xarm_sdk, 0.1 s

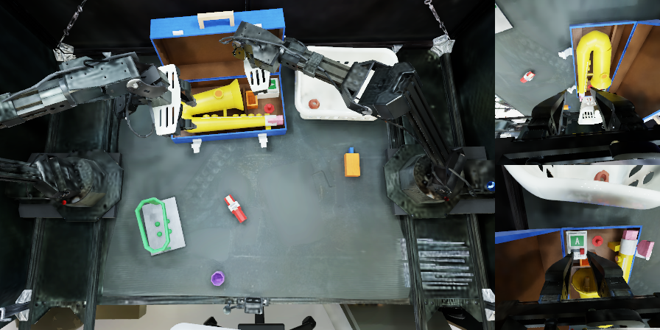R 281 -36 70, 1 -24 -97, -100 -8 1, 26. L 137 137 187, 5 -26 -96, 100 5 3, 47. Camera -136 -5 860, 22 2 -98, -1 -100 -2
right.set_servo_cartesian([281.2, -35.8, 69.5, 179.3, -14.1, -85.2])
right.set_gripper_position(365)
left.set_servo_cartesian([137.2, 136.7, 186.9, 178.0, 15.2, 92.5])
left.set_gripper_position(671)

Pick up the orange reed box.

right.set_servo_cartesian([257.5, -38.9, 88.4, 179.3, -14.5, -84.4])
right.set_gripper_position(367)
left.set_servo_cartesian([137.2, 136.8, 186.8, 178.0, 15.2, 92.5])
left.set_gripper_position(663)
